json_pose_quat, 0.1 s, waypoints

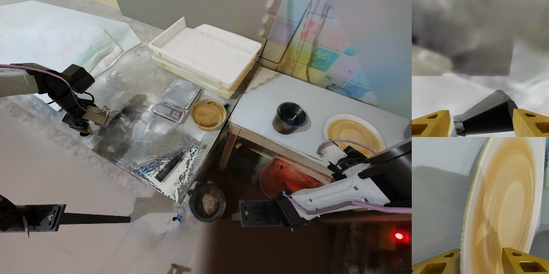R 199 -712 21, 65 -51 -57, 39 -42 82, 29. L 336 269 55, 5 12 -99, -99 15 -3, 47. Camera -21 -177 615, 46 -1 -89, -2 -100 0
{"right": {"position": [0.199, -0.712, 0.021], "rotation": [0.409, 0.812, 0.352, 0.222], "gripper": 0.029}, "left": {"position": [0.336, 0.269, 0.055], "rotation": [0.057, -0.651, 0.757, 0.031], "gripper": 0.047}}

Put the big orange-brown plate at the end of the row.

{"right": {"position": [0.199, -0.711, 0.019], "rotation": [0.405, 0.810, 0.358, 0.226], "gripper": 0.028}, "left": {"position": [0.363, 0.313, 0.074], "rotation": [0.071, -0.562, 0.823, 0.028], "gripper": 0.046}}
